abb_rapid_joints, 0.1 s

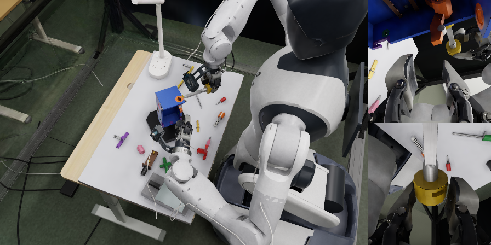R joints 41 -68 -31 -115 44 30 67, 297 -64 231, 1 0 -100, 70 -71 1, 40. L joints 95 -45 -69 -107 -27 -21 -47, 347 94 193, 26 -97 -4, -31 -12 94, 35. Camera 110 743 1244, 19 -51 -84, -94 -35 0
T_ROB_R: MoveAbsJ [40.6,-67.6,-30.9,-115.0,43.8,29.9,66.7], vmax, fine, tool0;
T_ROB_R: g_MoveTo 40.1;
T_ROB_L: MoveAbsJ [94.6,-44.8,-69.2,-106.9,-27.0,-21.2,-46.5], vmax, fine, tool0;
T_ROB_L: g_MoveTo 35.2;

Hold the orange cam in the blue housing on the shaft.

T_ROB_R: g_MoveTo 0.0;
T_ROB_L: MoveAbsJ [91.5,-43.0,-68.5,-105.7,-22.7,-25.0,-50.7], vmax, fine, tool0;
T_ROB_L: g_MoveTo 35.9;
